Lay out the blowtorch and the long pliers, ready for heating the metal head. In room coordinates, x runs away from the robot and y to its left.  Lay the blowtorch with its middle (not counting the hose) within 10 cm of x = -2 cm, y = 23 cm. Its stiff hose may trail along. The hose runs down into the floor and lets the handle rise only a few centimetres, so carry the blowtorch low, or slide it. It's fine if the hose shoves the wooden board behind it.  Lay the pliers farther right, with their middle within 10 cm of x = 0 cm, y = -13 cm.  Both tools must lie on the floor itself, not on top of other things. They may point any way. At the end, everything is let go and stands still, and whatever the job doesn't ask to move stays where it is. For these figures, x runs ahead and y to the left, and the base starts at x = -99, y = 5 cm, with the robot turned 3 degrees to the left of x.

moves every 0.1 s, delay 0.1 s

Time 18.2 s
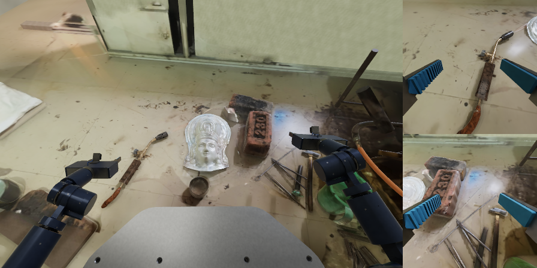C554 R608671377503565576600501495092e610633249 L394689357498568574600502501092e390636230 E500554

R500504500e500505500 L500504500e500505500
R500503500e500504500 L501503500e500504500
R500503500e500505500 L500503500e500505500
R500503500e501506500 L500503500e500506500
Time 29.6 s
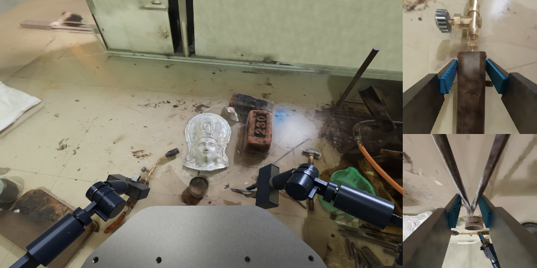C554 R547714325457590511476500403027e623622266 L428720339517589543592501461043e389636242 E500554

R474514483500494501490 L501503498
R480513487500495501490
R490511493
R496509497
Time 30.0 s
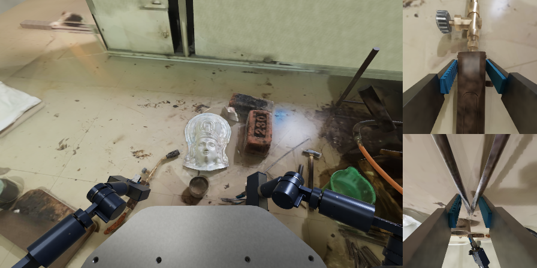C554 R538719318456589507484500401027e617624266 L428721338517589543592501461043e390636242 E500554

R499507500
R499505500
R499502500
hold
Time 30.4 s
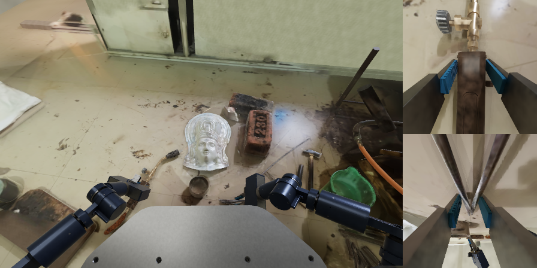C554 R536722318456589507485500401027e615625266 L428721338517589543592501461043e390636242 E500554

hold
hold
R500501500500500500529 L500500500500500500530
R500501500500500500529 L500500500500500500530
R500500500500500500521 L500501500500501500523
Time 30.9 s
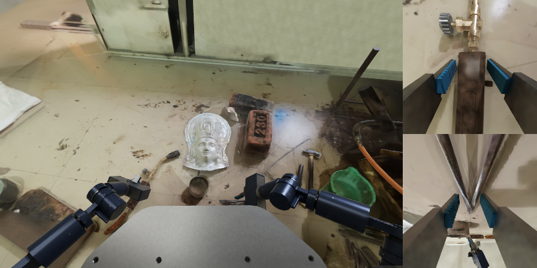C554 R536722318455589507485500401044e615625266 L428721338517589543593500462059e390636242 E500554

hold
hold
hold
hold
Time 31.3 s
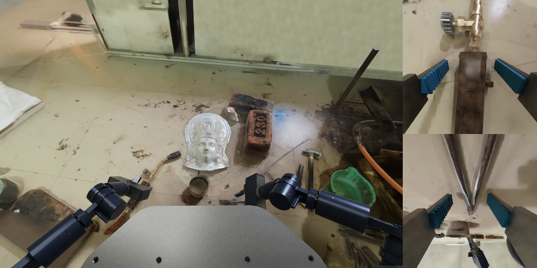C554 R536722318455589507485500401055e615625266 L429721337518589542593499462072e389636242 E500554

R500495500 L500494500
R500489500 L500488500
R500477500 L499476500
R501466500 L499466499
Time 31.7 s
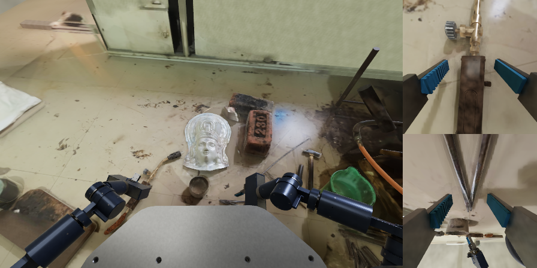C554 R536718317455589506485499401055e616624266 L429717338518588543592499462072e389636241 E500554

R502463501 L500463499
R502463501 L500464499
R501473501 L499474500
R501483501 L499484500
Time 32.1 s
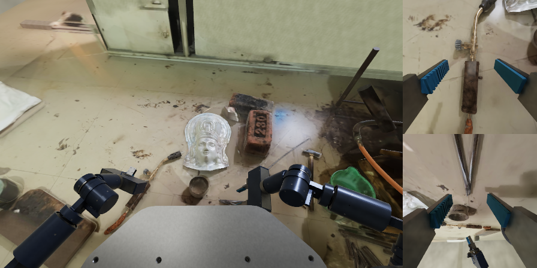C554 R536703317455589506485499401055e622622267 L429702338518589543593499462072e387636241 E500554

R501492500 L500492500
hold
hold
hold
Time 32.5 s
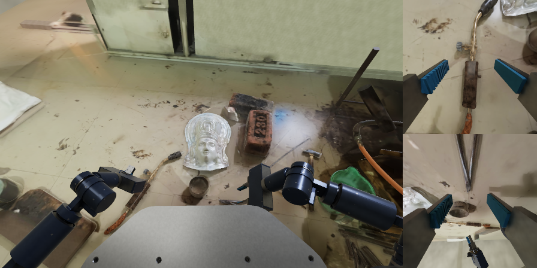C554 R536700317455589506485499401055e623622267 L429699337518589542592499462072e387635241 E500554

hold
hold
hold
hold
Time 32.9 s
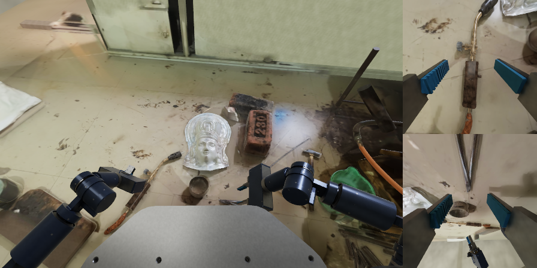C554 R536700317455589506485499401055e623622267 L429699337518589542592499462072e387635241 E500554

hold
hold
hold
hold
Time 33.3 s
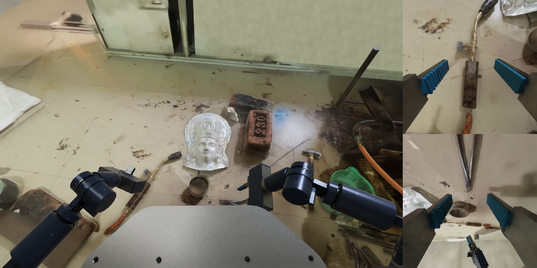C554 R536700317455589506485499401055e623622267 L429699337518589542592499462072e387635241 E500554

hold
hold
hold
hold
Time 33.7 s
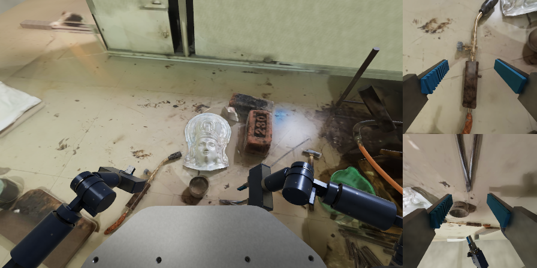C554 R536700317455589506485499401055e623622267 L429699337518589542592499462072e387635241 E500554

done
